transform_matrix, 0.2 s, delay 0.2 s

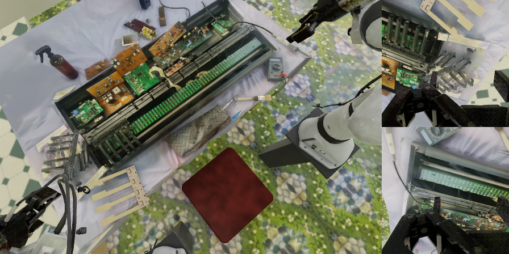R 332 -413 299, 30 3 -95, -27 96 -6, 75. L 345 441 318, 25 -7 -96, -35 92 -16, 73. Camera 185 128 825, 20 -16 -97, -62 -78 0
right matrix: -0.914 -0.272 0.300 0.332 -0.278 0.960 0.026 -0.413 -0.295 -0.060 -0.954 0.299; gripper: 0.075
left matrix: -0.901 -0.351 0.255 0.345 -0.379 0.923 -0.070 0.441 -0.210 -0.160 -0.964 0.318; gripper: 0.073

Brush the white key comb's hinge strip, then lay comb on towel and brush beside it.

right matrix: -0.893 -0.402 0.203 0.320 -0.409 0.913 0.008 -0.394 -0.188 -0.076 -0.979 0.250; gripper: 0.067
left matrix: -0.851 -0.505 0.146 0.342 -0.523 0.841 -0.137 0.434 -0.054 -0.193 -0.980 0.279; gripper: 0.064
